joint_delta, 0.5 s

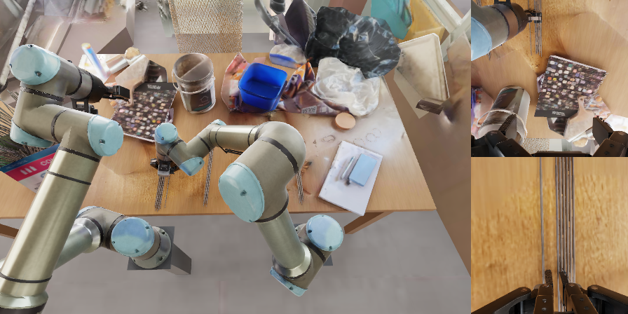R joints 136 -61 104 -143 -82 49, 314 275 24, 1 24 -97, 3 97 24, 11. L joints 72 -127 111 -105 -83 -15, 378 355 423, 50 -3 -87, 1 100 -3, 88. Camera -174 -16 1038, 48 -1 -88, -2 -100 0

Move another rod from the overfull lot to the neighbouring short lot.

R516511454586455511499
